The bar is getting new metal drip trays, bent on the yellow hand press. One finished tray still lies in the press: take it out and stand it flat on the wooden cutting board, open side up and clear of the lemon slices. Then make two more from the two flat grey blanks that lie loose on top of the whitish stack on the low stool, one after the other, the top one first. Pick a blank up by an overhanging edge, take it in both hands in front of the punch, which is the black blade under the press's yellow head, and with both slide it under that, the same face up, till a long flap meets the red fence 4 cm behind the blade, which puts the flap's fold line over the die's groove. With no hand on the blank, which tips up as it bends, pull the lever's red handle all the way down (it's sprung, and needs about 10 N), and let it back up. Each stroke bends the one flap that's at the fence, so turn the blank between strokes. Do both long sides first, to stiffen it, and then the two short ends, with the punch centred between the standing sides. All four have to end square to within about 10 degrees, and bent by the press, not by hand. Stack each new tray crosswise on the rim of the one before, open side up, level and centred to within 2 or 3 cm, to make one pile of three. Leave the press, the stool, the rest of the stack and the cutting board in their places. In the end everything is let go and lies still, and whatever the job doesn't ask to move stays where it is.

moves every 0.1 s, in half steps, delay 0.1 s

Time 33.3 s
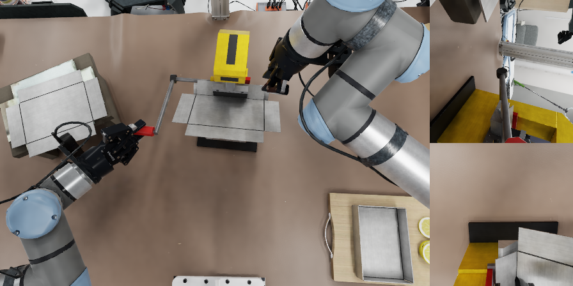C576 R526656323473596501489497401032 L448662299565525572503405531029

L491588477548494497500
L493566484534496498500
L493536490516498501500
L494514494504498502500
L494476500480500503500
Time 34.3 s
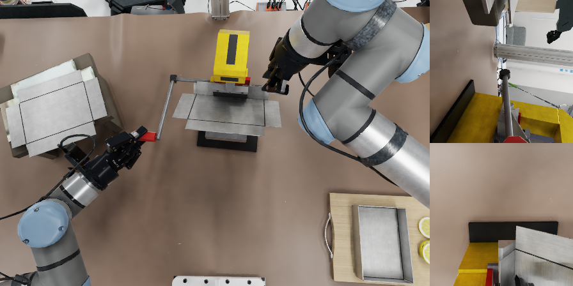C576 R526656323473596501489497401032 L448664299566525571504405530028

L502334600375544482500
L505340620372546472500
L511356646368542468500
L514366665366538466500
L512390664378530473500
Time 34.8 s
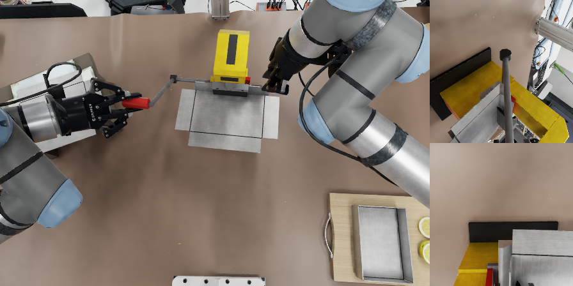C576 R526656323473596501489497401032 L451643312581548534506436577028

L505412652393522483500
L499442612423514493500
L494466572452508499500
L494482540474504502500
L497490520488502501500
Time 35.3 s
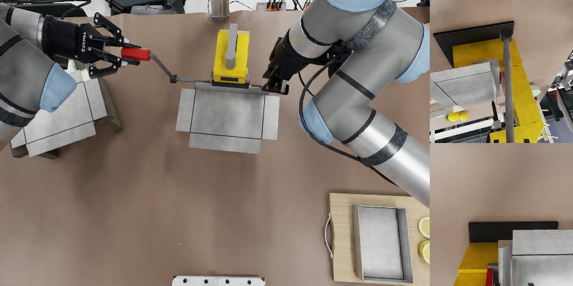C576 R526656323473596501489497401032 L453631332588548500511480597028

L499494512
L500496506
L500498504
hold
hold
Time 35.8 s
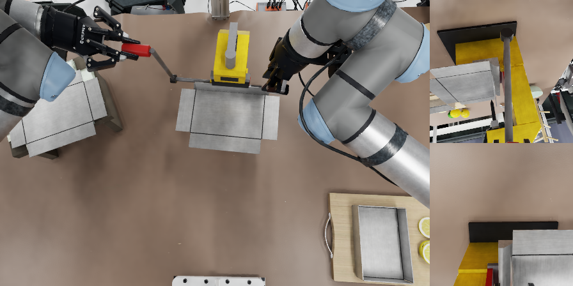C576 R526656323473596501489497401032 L452630334588548497512484598028

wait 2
R496508500
R494518500
R488534501
R482550499
R478560497
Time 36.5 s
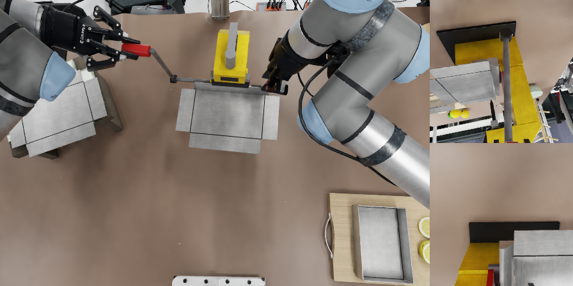C576 R526657323473596501488498401032 L452630334588548497512483598029

R478568497
R480560497
R484552497
R488536497
R492524498
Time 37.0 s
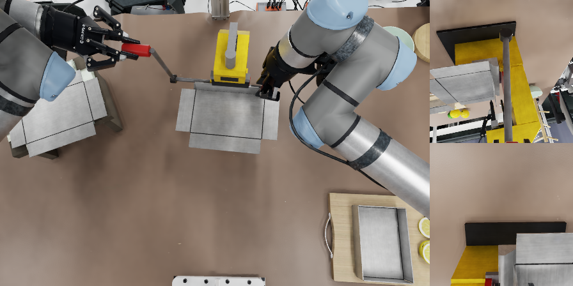C576 R523666323473596501488498401032 L452630334588548497512483598029

R494514498498500500468
R496506498498500500468
R498504498498500500468
R498502496
R498502496500500500477
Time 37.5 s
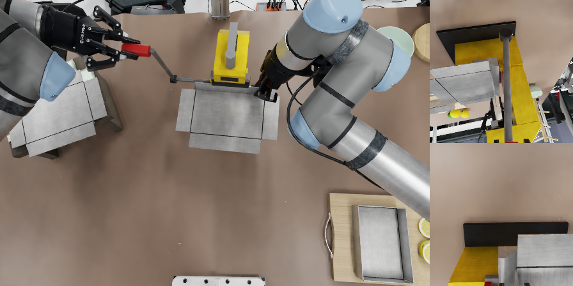C576 R522668323473596501488497401015 L452630334588548497512483598029

R500500498500500500493
R500500498
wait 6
R500496496500500504497
R499492490498500508497
R500488464497508512497
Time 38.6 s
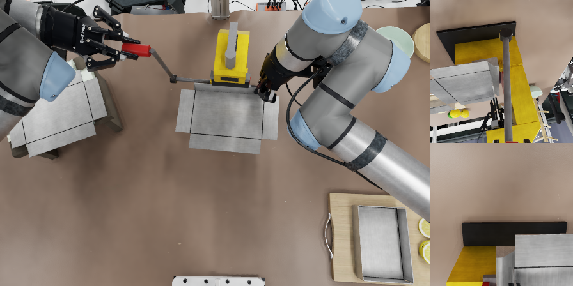C576 R522668323472596500488497401003 L452630334588548497512483598029

R502482438497514514497
R506482405499534512497
R509486377498550508497
R512492361500574504497
R515494353500592502497
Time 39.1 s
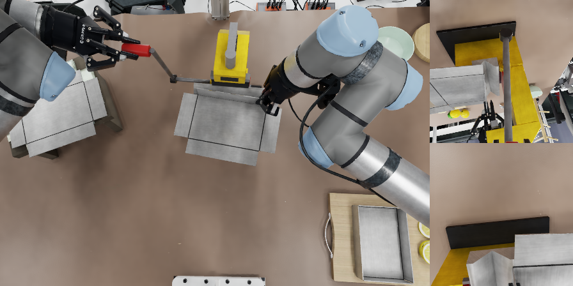C576 R523666310467594504473495404003 L452630334588548497512483598029

R509494351500612502497
R503494354500626502497
R487494359500640502497
R474494365502650502497
R456494374502654502497
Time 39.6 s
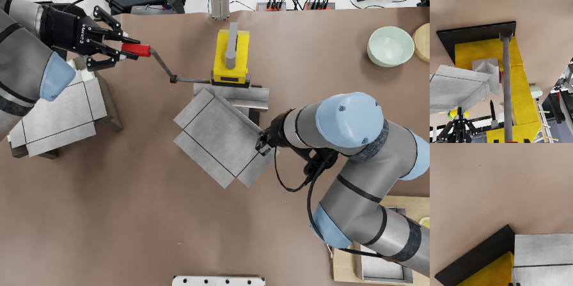C576 R523666291475595521426495432003 L452630334588548497512483598029

R443494383502658502497
R424494398502658502497
R408494409504658502497
R392494431504660500497
R379494447504664500497
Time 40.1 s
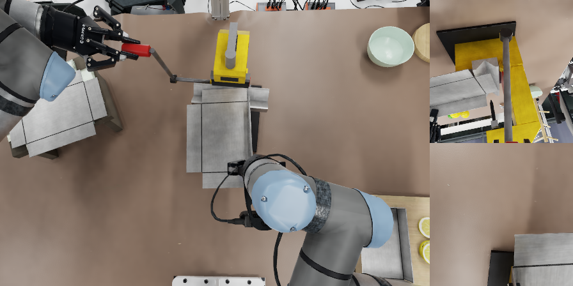C576 R515666274498595532400496507003 L452630334588548497512483598029

R372494472502664500497
R369492490502662500497
R373492520502660500497
R378492544502654498497
R395492581502646498497
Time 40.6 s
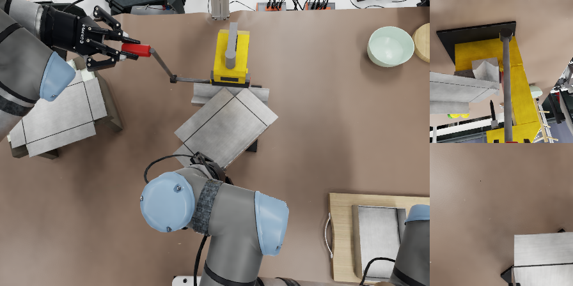C576 R494667271525594521446496584003 L452630334588548497512483598029

R406492606502638498497
R429492611500614500497
R447494609498592502497
R467498590498560504497
R482500573496536506497
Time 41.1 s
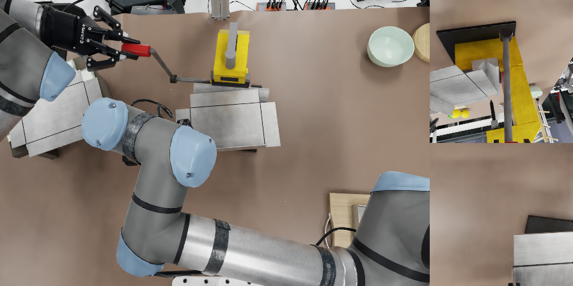C576 R484667284534594504500496600003 L452630334588548497512483598029

R491502555496520506497
R497502542496510506497
R498500530498504504497
R499498520
R499498512
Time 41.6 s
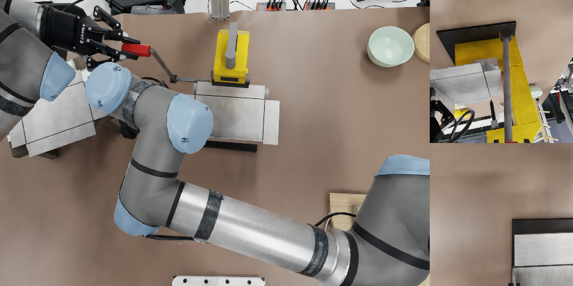C576 R482667292531595498512498599003 L452630334588548497512483598029

R498496508
R498496506
R498496504
R498496504
R498496502
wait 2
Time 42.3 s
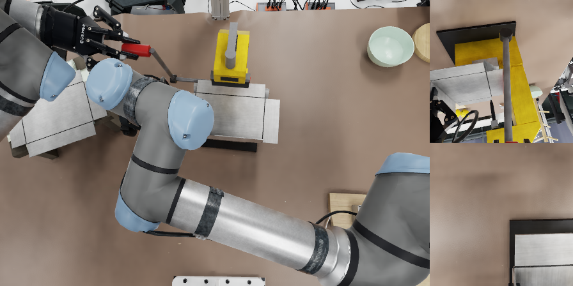C576 R482667293531595498512498599003 L452630334588548497512483598029

hold
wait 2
R500502500500500500529
R500502500500500500529
R496486500500500500529
R490470501500500500529
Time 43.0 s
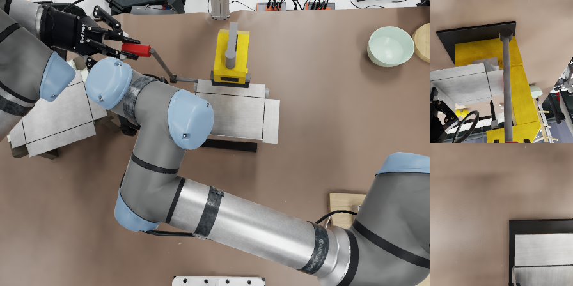C576 R482667293531595499512498599006 L452630334588548497512483598029

R494448494500500504522
R497430488501500510506
R536432462500500528500
R570442440501498544500
R598464426501498552500
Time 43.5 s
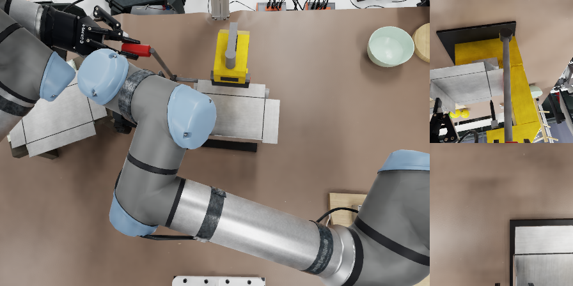C576 R482659291526597499512498599032 L452630334588548497512483598029

R611478421501498556500
R588488438503498542500
R561492456502498530500
R536496474501500516500
R519498487500500508500
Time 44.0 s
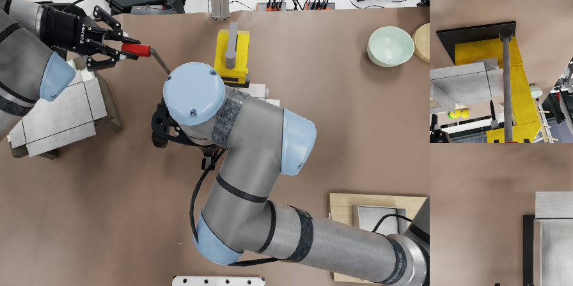C576 R495656282502600500512500599032 L452630334588548497512483598029

R510500493
R506500496
R502502498
hold
hold
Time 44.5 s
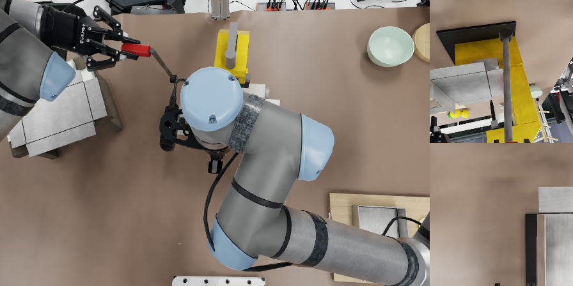C576 R497656281500600500512500599032 L452630334588548497512483598029

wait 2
R500500500500484500500 L497506478514498501500
R500500500500468500500 L493512456526498502500
R500498500500436500500 L489528421551494507500
R500498500500410500500 L485544389569492512500
R502498500500392500500 L483554383573490516500
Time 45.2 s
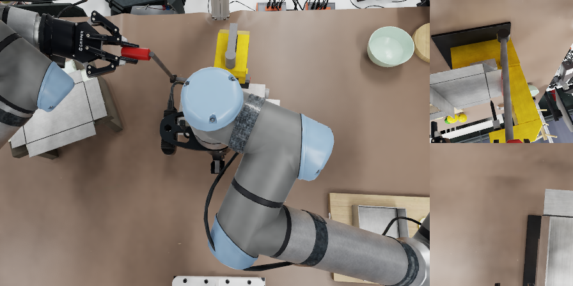C576 R497656281500600500495500600032 L452631328587548506510470595028

R502498500500382500500 L481558385573488520500
R502498500500376500500 L482556401565486522500
R504498500500372500500 L483554417555486521500
R504498500500370500500 L485562423555482523500
R506500500500368500500 L485570425557478523500
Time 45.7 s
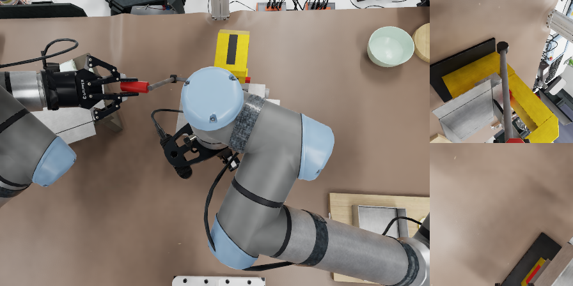C576 R497656281500600500442500581032 L450638315582550528508441580028

R506500500500368500500 L487586421567472522500
R506500500498368500500 L485602415577466521500
R506498500496368498500 L485616417581466517500
R506498500494370494500 L485624421585466515500
R506498500492370493500 L486628431583470507500
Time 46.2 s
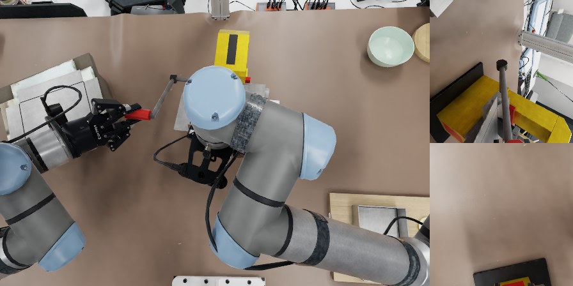C576 R498656281500600499403501526032 L449651305571541557505416554029

R504498500489370489500 L488632441582476503500
R504498500489370487500 L489624453572484498500
R504498500487370487500 L492614462564490496500
R504498500487370485500 L492588472546494497500
R504498498487368485500 L493566480532498498500
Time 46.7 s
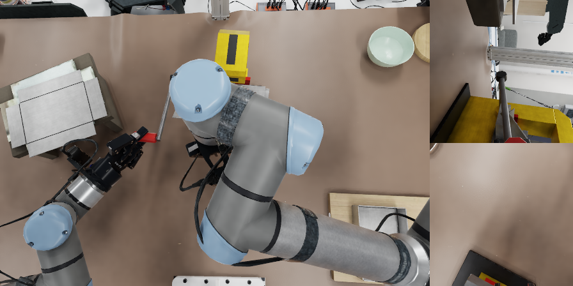C576 R499656281508600496409506459032 L448669298563513577501401516029

R504500498487370485500 L493538486516498499500
R504500498487370485500 L495518490502500500500
R504500498487378485500 L496478498480502503500
R502500498487386487500 L496444502458504505500
R502498498491408489500 L497394518430512504500
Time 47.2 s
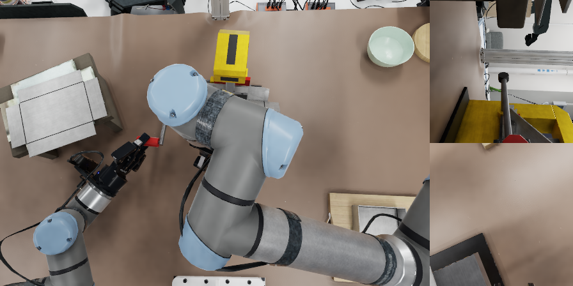C576 R500656281518598499455507411032 L447673296562507578501400509029

R500498498494430492500 L498352532408518504500
R500498498496456494500 L499334556392530497500
R498500498498476498500 L498328572379538491500
R498498496498490498500 L502338594377544482500
R498498496 L505346612374546474500
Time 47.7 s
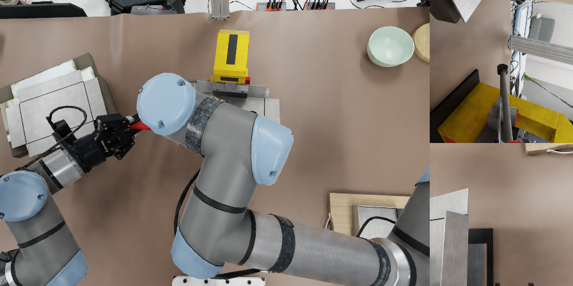C576 R500656281522598502488504401032 L449651304572541556505416555028

R498498496 L511360640368542468500
L514370661364538466500
L512392660376530474500
L507416648391522483500
L499444608423514493500
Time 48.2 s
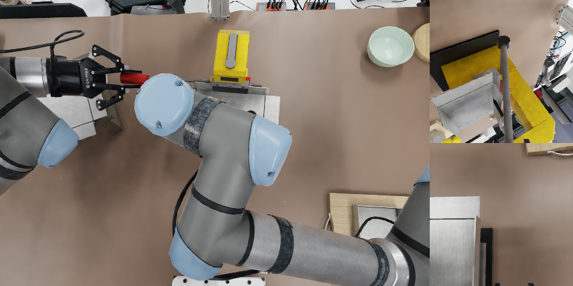C576 R500655280522598501489504401032 L453635322587548516507457590028

L496468568452508499500
L494484536474504502500
L497494516486502501500
L498498508494502500500
hold
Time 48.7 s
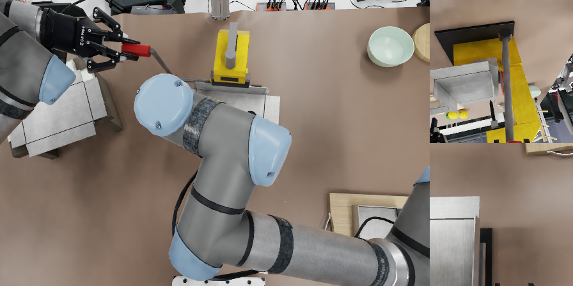C576 R500655280522598501488504401032 L452630333588548499511482598028

hold
hold
hold
hold
hold
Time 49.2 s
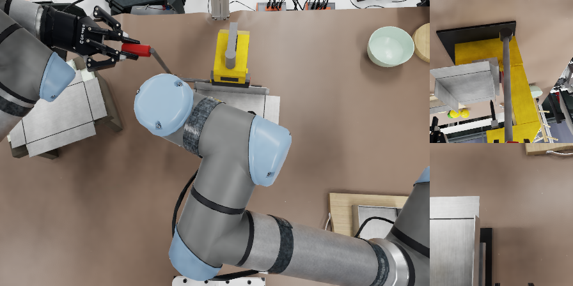C576 R499655280522598501488504401032 L452630334588548497512483598028

R499500520
R496500538
R494506562
R491508583
R495524578
R498536572
R507552548
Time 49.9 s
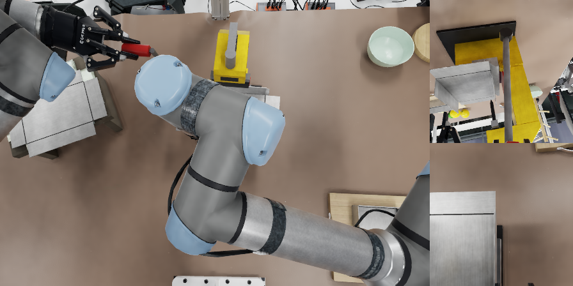C576 R499657289522598501488504401032 L452630334588548497512483598028

R512562529
R513560515
R514554507
R510538503
R506526500
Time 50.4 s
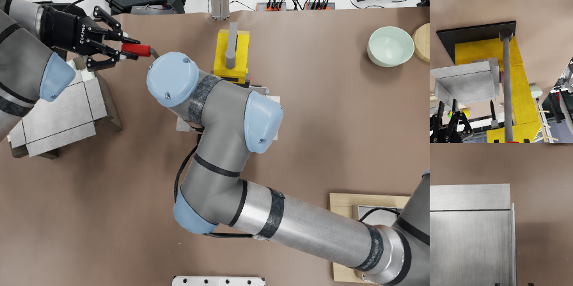C576 R500665294522598501488504401032 L452630334588548497512483598028

R504514500500500500468
R502506498500500500468
R500502498500500500468
hold
R500498500500500500477
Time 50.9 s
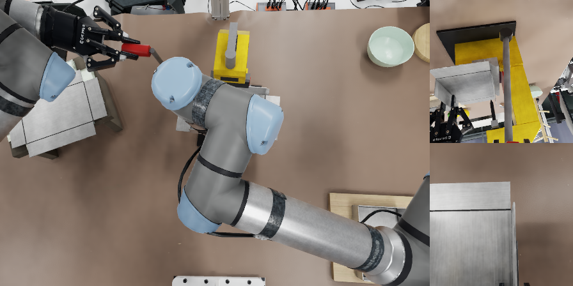C576 R501668294522598501488504401015 L452630334588548497512483598028

R500496500500500500493
hold
hold
hold
hold
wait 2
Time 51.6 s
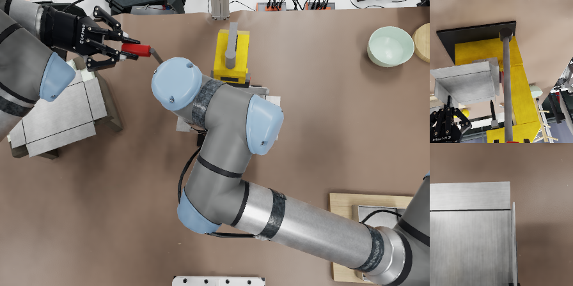C576 R501668293522598501488504401003 L452630334588548497512483598028

R498496492
R497494484
R504492460500484500497
R510494435500466500497
R527498418500434500497
R541500411500406500497
R552500431500378500497
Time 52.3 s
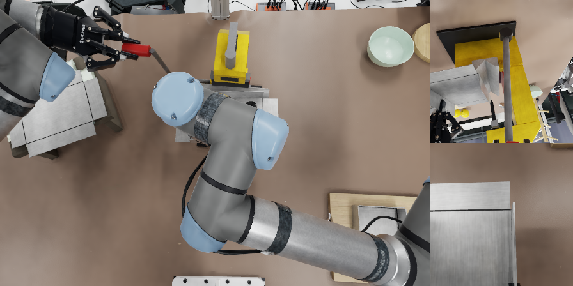C576 R502666287521598504501504400003 L452630334588548497512483598028

R561502454500360500497
R563502488502348500497
R563502514502344500497
R557502541502344500497
R550500561502346500497
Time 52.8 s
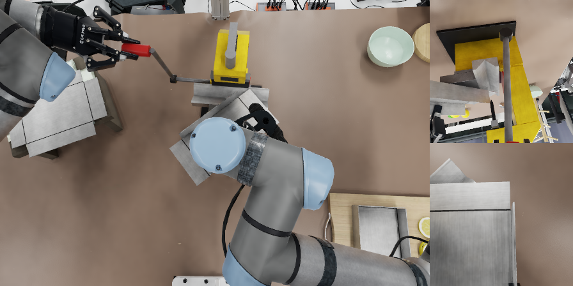C576 R510666281513598517567504426003 L452630334588548497512483598028

R541500574502368500497
R531502578502388500497
R522504571502424500497
R516506563500454500497
R511508549500476500497
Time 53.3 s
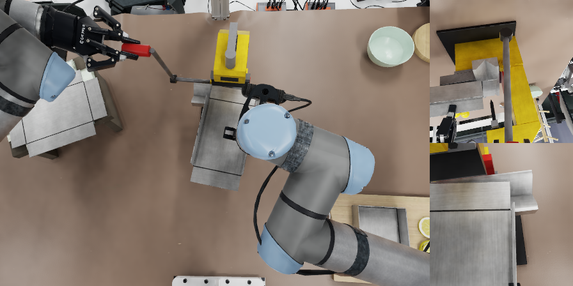C576 R515666291499598521598505481003 L452630334588548497512483598028

R508508540500490500497
R506506528
R503504518
R501502510
R500500506
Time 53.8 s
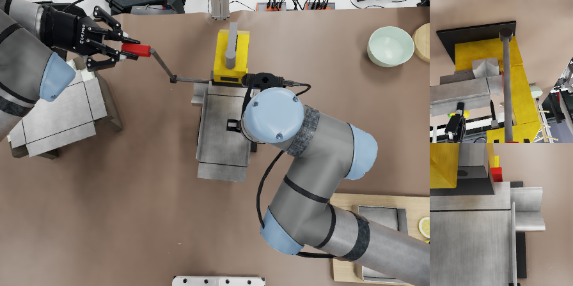C576 R517667296498598521599504489003 L452630334588548497512483598028

hold
hold
hold
hold
R500500500500500500529
R500502500500500500529
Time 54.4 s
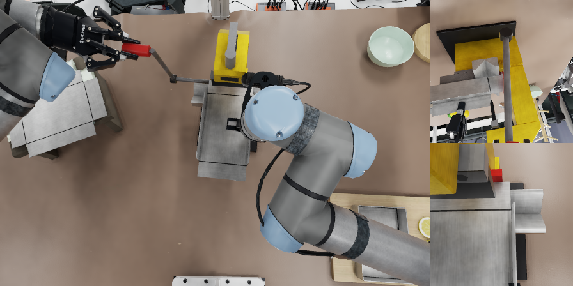C576 R517667297498598521599505489003 L452630334588548497512483598028

R502486498500500500529
R502472494500500500529
R509448487500500498522
R517428481500500498506
R551424479
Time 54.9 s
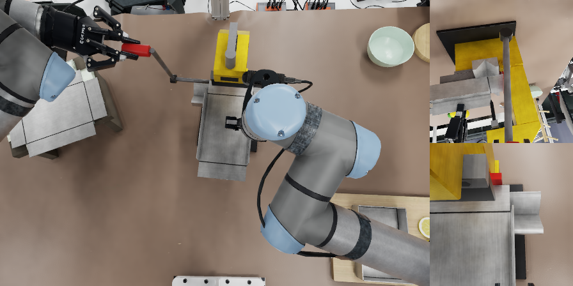C576 R517663297498598522599504489032 L452630334588548497512483598028

R583426479
R607442481
R621460485
R595476488
R568488492
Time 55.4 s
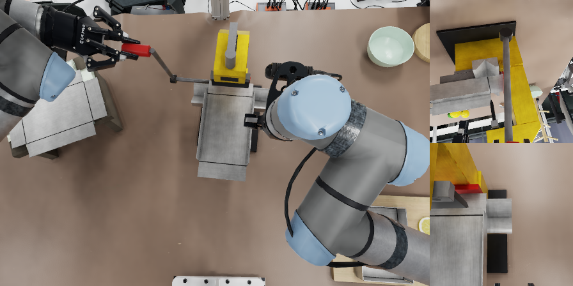C576 R529654295498598522599504489032 L452630334588548497512483598029

R540496494
R520500495
R510502495
R506502496
R504502496
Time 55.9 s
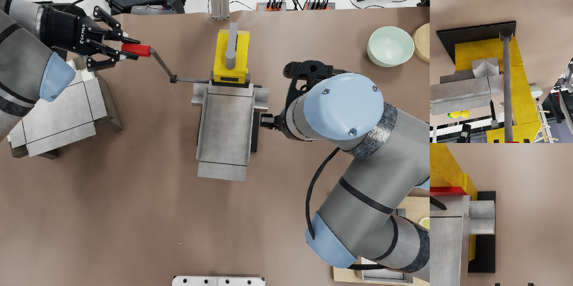C576 R535653294499598522599504489032 L452630334588548497512483598029

hold
hold
hold
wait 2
L497506478514498501500
L493512456526498502500
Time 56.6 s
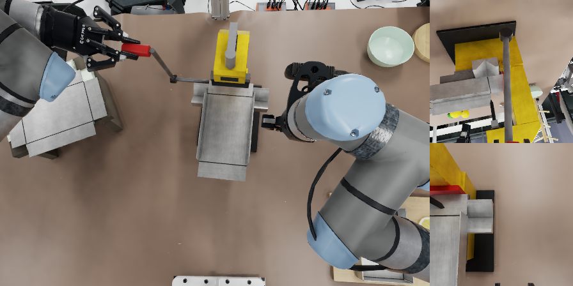C576 R536653293499598521599504488032 L452630334588548498512483598029

L489528421551494507500
L485544387569492512500
L485554381575490515500
L481558383575488519500
L482558401567486522500
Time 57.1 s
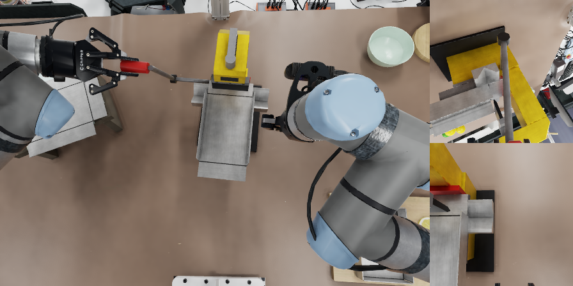C576 R535653294499598521599504488032 L451634321586549516509455589028

L483554417557484523500
L483562423557480523500
L483568423559476522500
L483586419570470524500
L483602413580466523500
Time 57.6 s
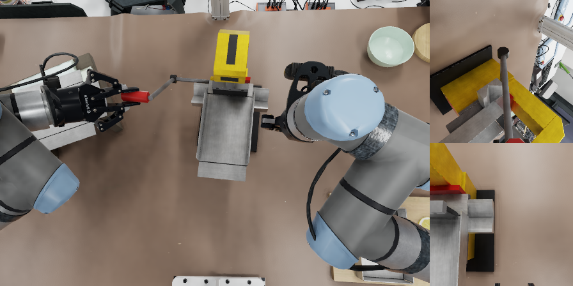C576 R535653293499598521599504489032 L450642311579549538507432573029

L483616415583464521500
L481624421587466517500
L482628431585470509500
L484630441582476505500
L485622453574484501500
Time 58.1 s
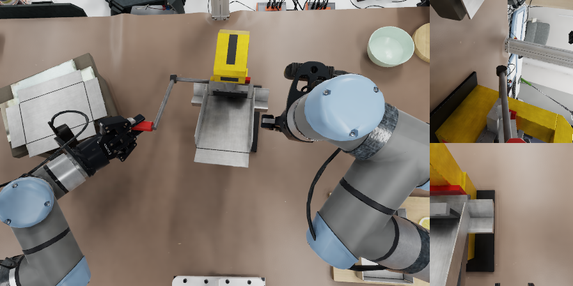C576 R535653293499598521599504489032 L449658301567530568503408539029

L486612463564490498500
L486586473548494499500
L489564481534496500500
L489536487516498501500
L489516491504498504500
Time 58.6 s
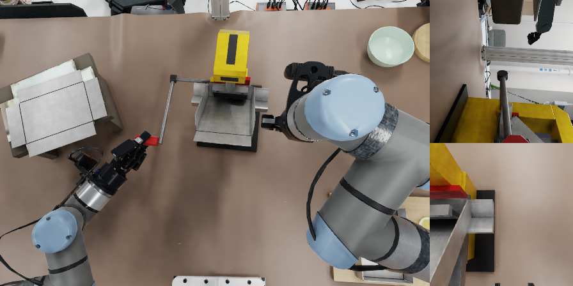C576 R535653293499598521599504489032 L448673297563506577499400509029

L490476497480500505500
L490442501460502508500
L493392516432510508500
L494352532408516508500
L495334554392530501500
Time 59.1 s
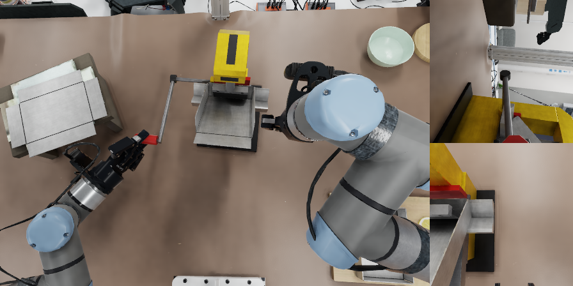C576 R535653293499598521599504489032 L448668297564517575502402521029

L494326572381538493500
L496336592379544483500
L501344612376546476500
L506360638372542470500
L510370660368538468500
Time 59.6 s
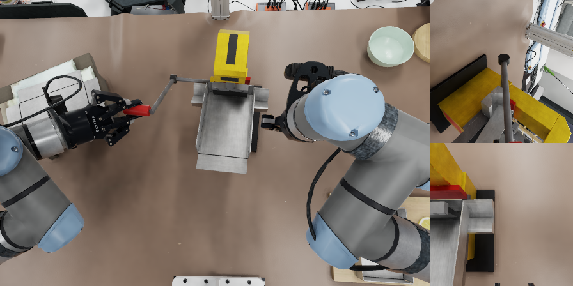C576 R535653293499598521599504489032 L451644311580547538506432573028

L508394658380528475500
L505418644395520484500
L496448604428512494500
L496470566454508499500
L496486534476504501500
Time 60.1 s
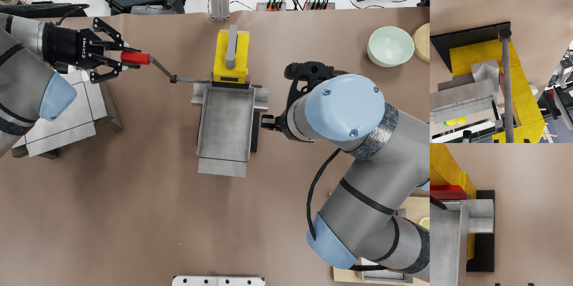C576 R535653293499598521599504489032 L453631332588548501511478597028

L497494516490502501500
L498498506
hold
hold
hold
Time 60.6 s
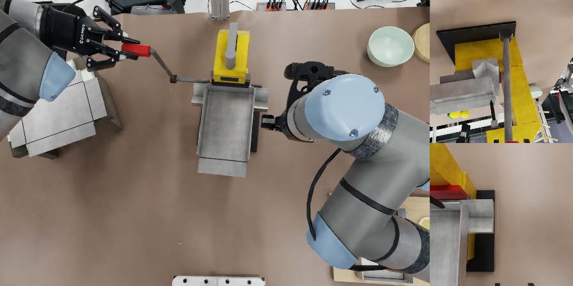C576 R535653293499598521599504489032 L452630334588548498512483598028

hold
R478502503
R456504507
R419512513498500500500
R389518517
R389532519496500500500
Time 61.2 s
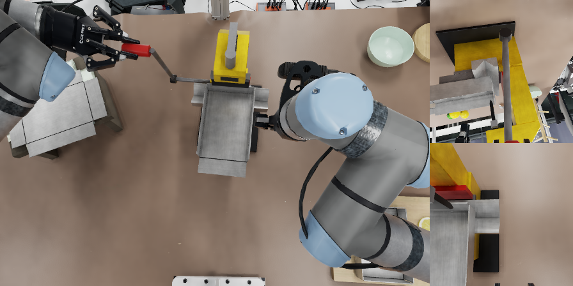C576 R529654295499598521599504488032 L452630334588548498512483598028

R399542518
R429558518
R457572517
R477570515
R487564513
